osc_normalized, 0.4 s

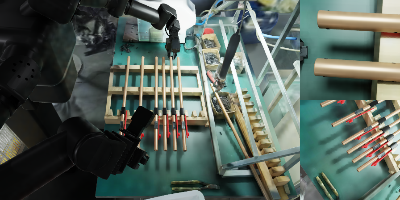R 330 -300 334, 21 37 -91, 87 -49 0, 29. L 450 488 17, 1 -8 -100, -99 -10 0, 13. Camera 384 -610 1039, -4 60 -80, 100 6 0

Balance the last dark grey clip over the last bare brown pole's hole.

[0.000, 0.000, 0.000, 0.000, 0.000, 0.000, 0.45, 0.001, -0.017, 0.258, -0.001, 0.002, 0.000, 0.85]
